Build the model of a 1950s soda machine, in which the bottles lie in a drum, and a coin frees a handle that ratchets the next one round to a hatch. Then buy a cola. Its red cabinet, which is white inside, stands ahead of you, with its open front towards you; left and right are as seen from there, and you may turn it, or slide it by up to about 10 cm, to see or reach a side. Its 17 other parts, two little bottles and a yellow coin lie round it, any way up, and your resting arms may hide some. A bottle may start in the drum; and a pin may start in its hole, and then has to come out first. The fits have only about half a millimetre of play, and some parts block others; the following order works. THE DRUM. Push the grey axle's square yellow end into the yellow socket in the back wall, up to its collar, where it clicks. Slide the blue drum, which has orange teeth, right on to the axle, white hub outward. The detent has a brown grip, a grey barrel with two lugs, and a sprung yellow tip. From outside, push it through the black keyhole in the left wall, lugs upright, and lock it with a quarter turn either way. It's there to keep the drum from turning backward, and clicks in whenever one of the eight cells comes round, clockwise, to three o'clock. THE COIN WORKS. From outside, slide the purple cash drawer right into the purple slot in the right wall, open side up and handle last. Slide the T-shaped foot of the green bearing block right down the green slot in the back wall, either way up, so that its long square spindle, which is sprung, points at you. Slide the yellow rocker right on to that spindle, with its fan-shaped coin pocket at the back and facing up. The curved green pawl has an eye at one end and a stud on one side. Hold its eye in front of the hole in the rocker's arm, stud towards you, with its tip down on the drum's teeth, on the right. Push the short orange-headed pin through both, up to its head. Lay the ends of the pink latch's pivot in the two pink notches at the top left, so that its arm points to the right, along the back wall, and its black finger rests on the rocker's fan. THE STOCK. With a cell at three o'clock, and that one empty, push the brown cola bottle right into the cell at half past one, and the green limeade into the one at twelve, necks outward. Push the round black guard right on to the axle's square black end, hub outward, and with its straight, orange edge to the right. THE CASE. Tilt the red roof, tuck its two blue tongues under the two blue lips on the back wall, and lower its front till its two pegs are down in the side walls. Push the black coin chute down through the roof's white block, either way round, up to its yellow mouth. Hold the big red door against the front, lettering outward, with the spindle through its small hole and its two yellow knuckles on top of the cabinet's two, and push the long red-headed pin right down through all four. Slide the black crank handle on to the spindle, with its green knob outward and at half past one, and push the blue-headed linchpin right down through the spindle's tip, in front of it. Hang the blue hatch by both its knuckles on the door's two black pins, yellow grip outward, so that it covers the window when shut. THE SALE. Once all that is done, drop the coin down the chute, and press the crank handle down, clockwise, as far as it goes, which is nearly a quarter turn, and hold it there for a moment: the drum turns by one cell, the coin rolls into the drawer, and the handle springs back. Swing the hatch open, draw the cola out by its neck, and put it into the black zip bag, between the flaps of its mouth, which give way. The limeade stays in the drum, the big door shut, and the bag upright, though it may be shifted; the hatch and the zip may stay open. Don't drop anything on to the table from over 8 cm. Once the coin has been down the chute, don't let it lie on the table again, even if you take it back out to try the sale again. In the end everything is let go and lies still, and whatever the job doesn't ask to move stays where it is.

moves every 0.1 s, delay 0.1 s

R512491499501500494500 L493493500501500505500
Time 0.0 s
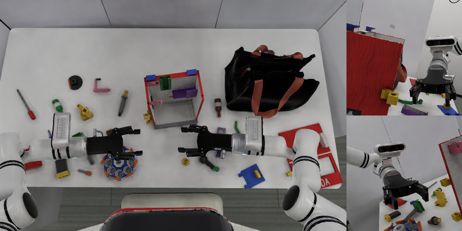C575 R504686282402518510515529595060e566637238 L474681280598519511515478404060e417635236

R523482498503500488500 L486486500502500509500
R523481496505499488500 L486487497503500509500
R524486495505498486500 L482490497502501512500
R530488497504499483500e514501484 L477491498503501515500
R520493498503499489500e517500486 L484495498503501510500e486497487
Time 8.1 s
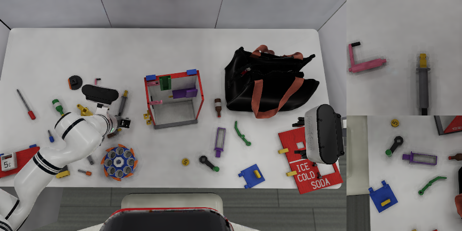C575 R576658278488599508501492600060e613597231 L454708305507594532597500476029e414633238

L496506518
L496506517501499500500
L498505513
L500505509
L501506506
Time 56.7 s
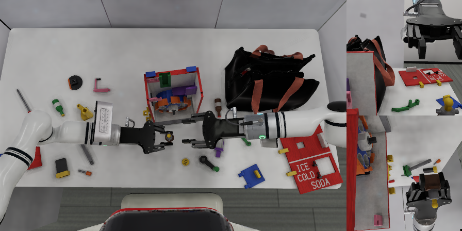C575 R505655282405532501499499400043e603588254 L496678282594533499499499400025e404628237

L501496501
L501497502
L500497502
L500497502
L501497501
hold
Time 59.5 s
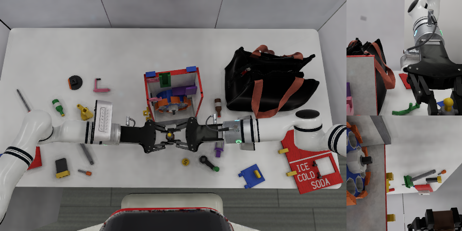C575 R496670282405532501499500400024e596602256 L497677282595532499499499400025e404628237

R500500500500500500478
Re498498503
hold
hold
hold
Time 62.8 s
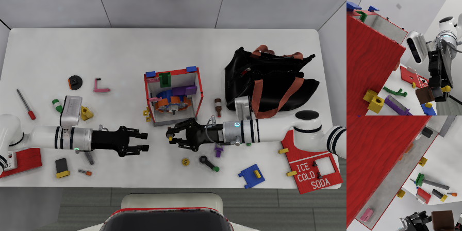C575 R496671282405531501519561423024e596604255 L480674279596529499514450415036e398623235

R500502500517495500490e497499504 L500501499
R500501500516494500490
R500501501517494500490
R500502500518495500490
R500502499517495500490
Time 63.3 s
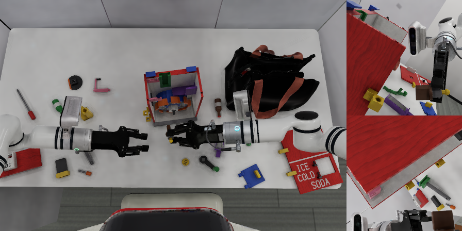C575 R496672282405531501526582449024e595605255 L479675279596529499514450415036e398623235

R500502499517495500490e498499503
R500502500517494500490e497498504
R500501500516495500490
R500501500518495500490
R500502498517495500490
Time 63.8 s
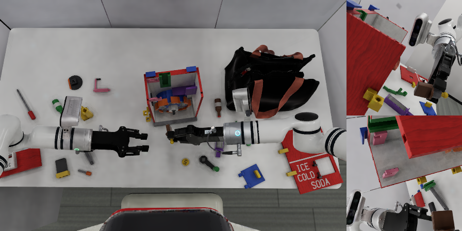C575 R496672282405530501529594481024e595605255 L479675279596529499514449415036e398623235

R500502500517495500490e498500503
R500503500517495500490e497499505
R500502501517495500490
R500501500517494500490
R500501499517494500490
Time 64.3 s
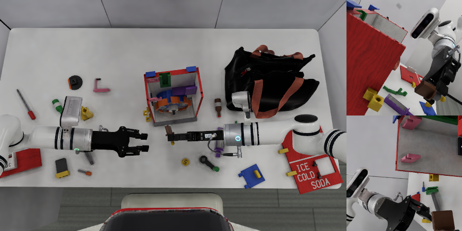C575 R496673282404530501529594519024e595606255 L479675279596529499514449415036e398623235

R500502500517495500490
R500502499517495500490
R500502499518495500490e498499503
R500502500518495500490e497498504
R500501501516495500490
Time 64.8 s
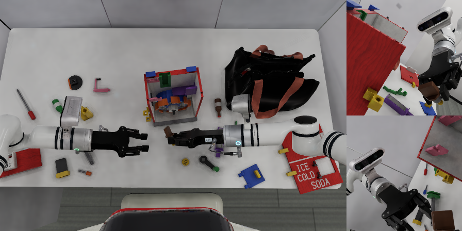C575 R496674281404529501525582552024e595608254 L479675279596529499514449415036e398623235

R501501501517495500490
R500502499517495500490
R500502499517495500490
R500502499517495500490e498500503
R500502499517495500490e497499504
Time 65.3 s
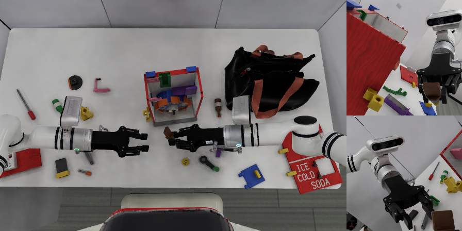C575 R497675281404529501519560578024e595609253 L479675279596529499514449415036e398623235

R500501500517495500490
R500501501515496500490
R500502500512496500490
R500501500506498500490
hold
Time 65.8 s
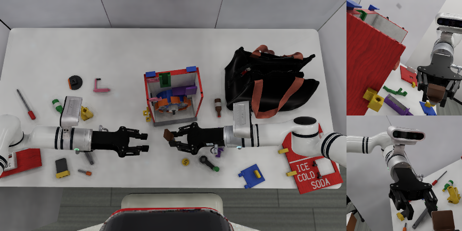C575 R497675281404529501512538592024e594609253 L479675279596529499514449415036e398623235

hold
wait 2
L510491506
L520483513
L522484513
L517491510500500500500
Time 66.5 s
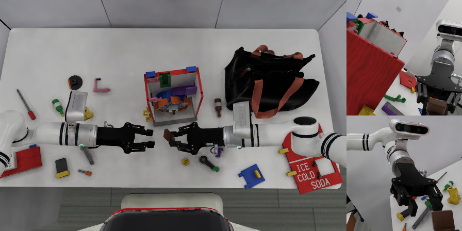C575 R497675281404528501512537592024e594609253 L485670281596528499514449415036e398623236

L513495506
L513499503
L511502501
L509504499
L507503499
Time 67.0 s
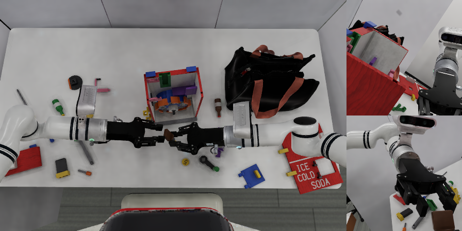C575 R497675281404528501512537592024e594609253 L490669284596528499514448416036e400624238

L507503500
L506502500
L505502500
L505503500
L505503500
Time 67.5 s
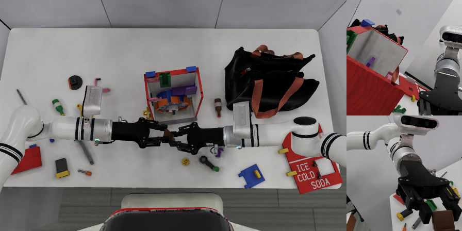C575 R497675281404528501512537592024e594609253 L494669284596528499514448416036e401624239

L503502499501501501464
L501502500501501501464
L500501500500501500475
L500501500500501500475
L500500499500500500475
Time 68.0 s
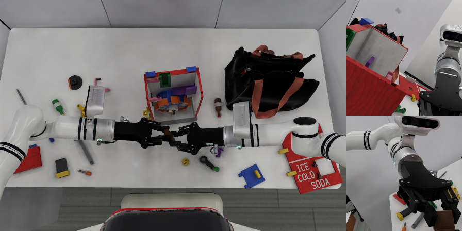C575 R497675281404529501512537592024e594609253 L495670284596528499514448416026e402625239

hold
hold
hold
hold
R500500500500500500514
R500500500500500500514
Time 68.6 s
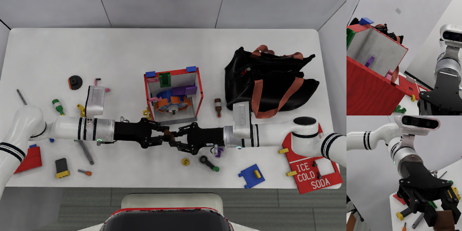C575 R497675281404529501512537592024e594609253 L495670284596528499514448416026e402625239

R500500500500500500511
hold
hold
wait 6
R515500501503502497500
R530500503506505495500
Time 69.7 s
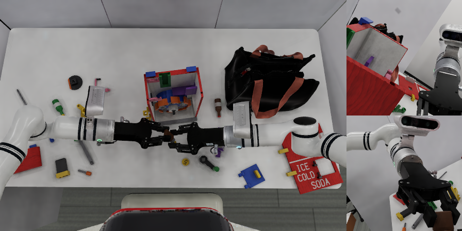C575 R497675281404529501512536592035e595609252 L495670284596528499514448415026e402625239

R536502505506506494500
R524509505507507492500 L494493504495497495490
R513514506509509490500e514488488 L487486507491494490490
R508517506510510488500e512492486 L485484510489493489490
R509519507509511487500 L487485509489493489490
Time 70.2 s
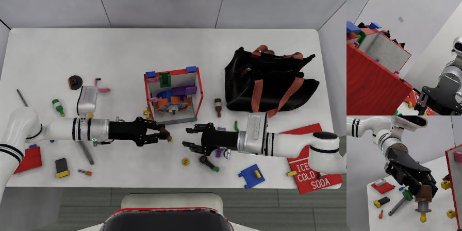C575 R508678283410540517526519595035e604604244 L491667285598520502514440421026e402626238

R508519507510510487500 L488486510489493490490
R508520506510510487500 L487486510488492490490
R507519505509510487500 L485488511486491491490
R506519504509510487500 L484490512485491491490
R505519504509509487500 L483492513485490491490
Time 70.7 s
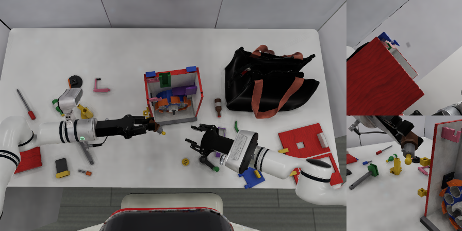C575 R512688287426554541543491590035e607609230 L484662290599506512512422439026e403627237

R505519504508509487500 L484493513485490492490
R502511502504506493500 L485495512485491493490
R499503499500503499500e492511484 L486496513486491494490
Re496505491 L486497513487492494490
R500501500498502502500 L486498512488492494490
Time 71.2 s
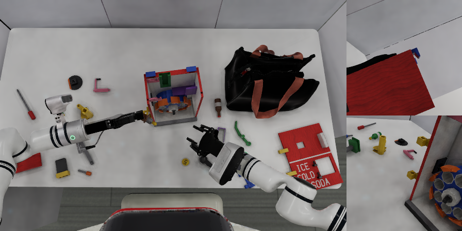C575 R513693288438559552547474585035e602620216 L478660295597500526510408462026e403628233

L487499511488492495490
L487499511488492496490
L486500512486492495490
L485502513485491495490
L486504513485491495490
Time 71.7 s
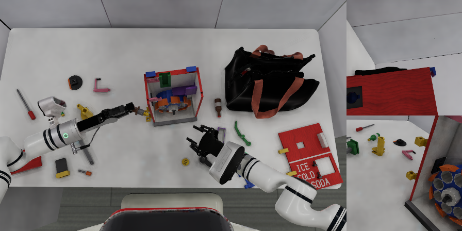C575 R513693288438559552548476584035e602620215 L471660301592499540504401489026e401629227

Re497503494 L486505512486491495490
Re497503494 L487506511487491496490
R500500499498502501500 L488506511487491496490
L488509511486490496490
L488511512486490496490
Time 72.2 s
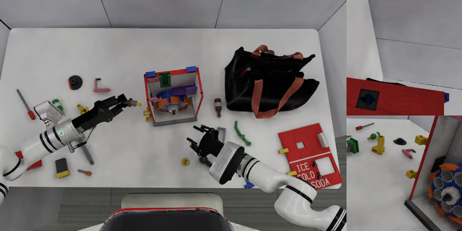C575 R513693288438559552548476584035e601621214 L466664306585504553495401515026e399629221

L488515512486489497490
L488517513486488497490
L490525513486486498490
L493531514488485499490
L498519507493491499490e513509490
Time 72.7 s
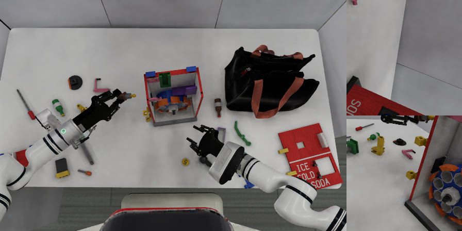C575 R513693288438559552548476584035e601621213 L460672312574514566486407535026e399629215

L503518503499494502490e516511493
L505522503502495506490
L507525501501496504490
L506519501501497504490
L504511501501498502490
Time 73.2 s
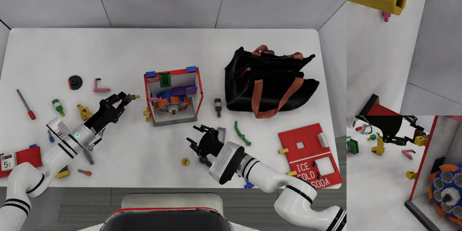C575 R513693288438559552548476584035e601621213 L462685315563521574487408537026e407634212

L505507500502499502490
L504509499503500504490
L505508499503500504490
L503506500502500503490
L503505500
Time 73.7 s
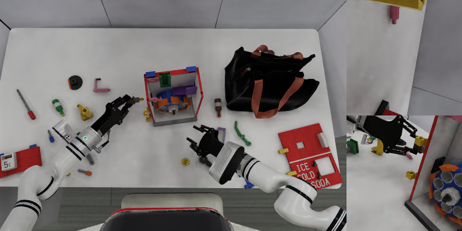C575 R513693288438559552548476584035e601621213 L464689314561521576492406533026e412637212

L502505500502500502490
L504504500502501503490
L505504500502501502490
L502503500
hold
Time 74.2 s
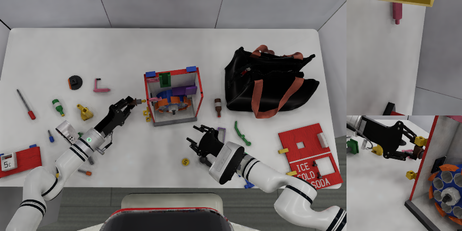C575 R513693288438559552548476584035e601621213 L465692314561522576496405531026e414638213

hold
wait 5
L502499501
L503499501499501500490
L505499501
L506500500
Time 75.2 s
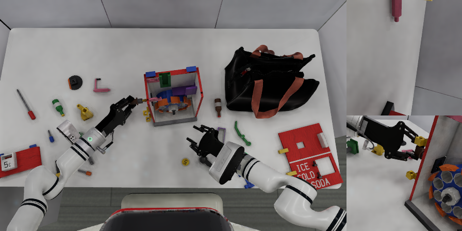C575 R513693288438559552548476584035e601621213 L466692315561522576496405531026e415638213

L505501500
L505501499
L505501499
L505501499
L505501499
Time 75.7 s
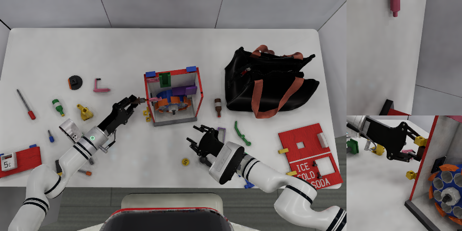C575 R513693288438559552548476584035e601621213 L468692315562522576496405531026e415638213

L506501500
L507501500
L505501499
L503500499e496498502
Le495498502
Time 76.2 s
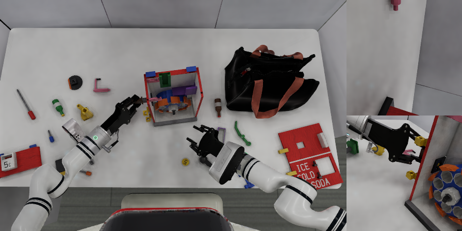C575 R513693288438559552548476584035e601621213 L470692315562522575496405531026e416638213

L498499501
hold
hold
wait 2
L502500500
L505500500
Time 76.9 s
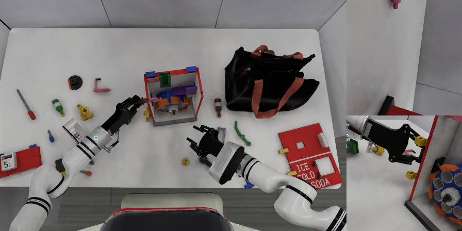C575 R513693288438559552548476584035e601621213 L470692315562522575497405531026e415638214

L507500500
L506500500
L505501500
L506501500
L507501500
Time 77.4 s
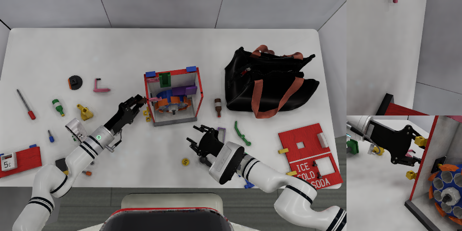C575 R513693288438559552548476584035e601621213 L472692315562522576496405531026e416638214

L506501500
L505500500
L504500500
L504501500
L504501500e497499504
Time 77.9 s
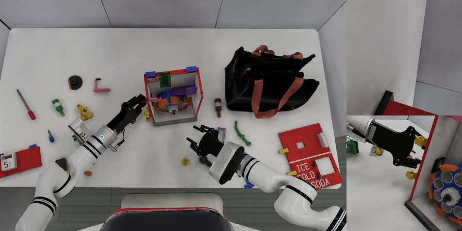C575 R513693288438559552548476584035e601621213 L474692316562522576496405531026e417639214

L504500500e496499504
hold
hold
hold
L501500500498500500490
L500500500496500500490
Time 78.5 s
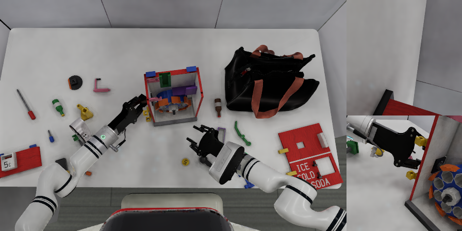C575 R513693288438559552548476584035e601621213 L475692316562522576496405531026e415638215

L500501500493500499490
L500501500492500499490
L500501499487501499490
L500501499483501499490
L499501500482501500490
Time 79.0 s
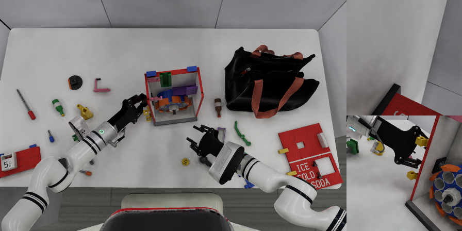C575 R513693288438559552548476584035e601621213 L475692316562534571492413548026e407634218

L499501500482501499490
L499501500482501499490
L499501500482501499490
L499501500482501499490
L500500500482501499490
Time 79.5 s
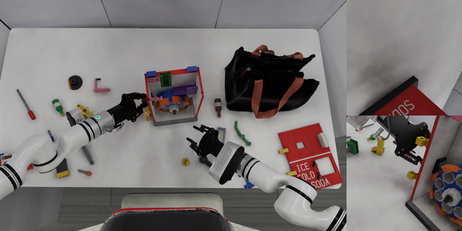C575 R513693288438559552548476584035e601621213 L475692316564553556489435575026e394618237

L500500500481501499490
L500500500481501499490
L500500500482501499490
L500500500482501498490
L500500500490502499490
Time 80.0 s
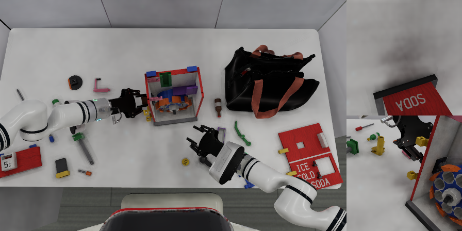C575 R513693288438559552548476584035e601621213 L475693315567566534487465593026e396600258

hold
hold
hold
hold
L499500500500499500514
L499500501500499500507
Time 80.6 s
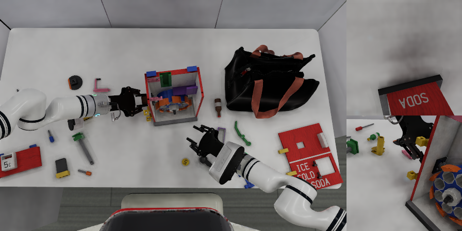C575 R513693288438559552548476584035e601621213 L475693315568567530488470595026e399597261

L498500502507500501505
L500499502514500502500
L499500498515499502500
L498501498516499501500
L498501499516499501500e490536459
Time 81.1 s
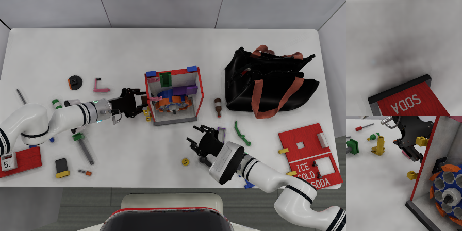C575 R513693288438559552548476584035e601621213 L475692316566562542490452587033e395604253

L498502499515498502500
L499501498516499502500
L500501498516499501500
L500501498516499501500
L500501498515499501500
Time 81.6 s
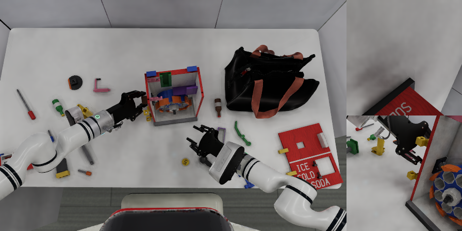C575 R513693288438559552548476584035e601621213 L475692316563549560492427568033e395621233

L501501498508499500467
L501500499502499499467
L500499500501500500475
L500499500501501500475
L500498500500501500475
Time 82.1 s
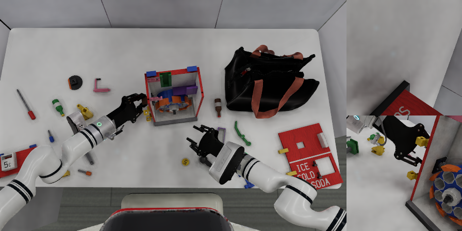C575 R513693288438559552548476584035e601621213 L475692316563543565492421561026e399628224

hold
hold
L500500501493500499490
L500500500485500498490
L500500501482500499490
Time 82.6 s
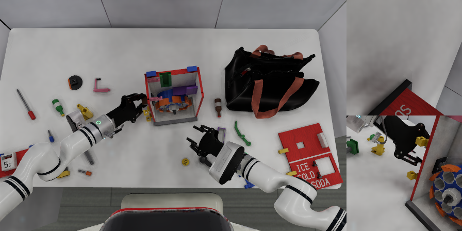C575 R513693288438559552548476584035e601621213 L475692316563547562491426566026e397624229

L499500501482501499490
L499499501482501499490
L500499501482501498490
L500499501482501498490
L500499501482501498490
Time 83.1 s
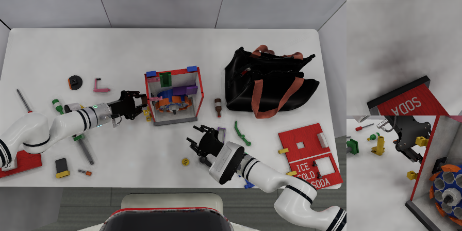C575 R513693288438559552548476584035e601621213 L475693315566562543488453587026e394606251

L501499501483501499490
L501499501483500499490
L501499501490500499490
L501498501e503500502
hold
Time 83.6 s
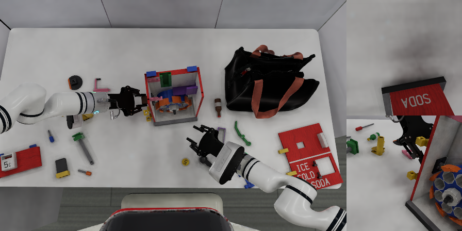C575 R513693288438559552548476584035e601621213 L475693315568569526487477596026e401596264

hold
hold
hold
L500500501500500500514
L500500501500500500510
L500500501500500500507
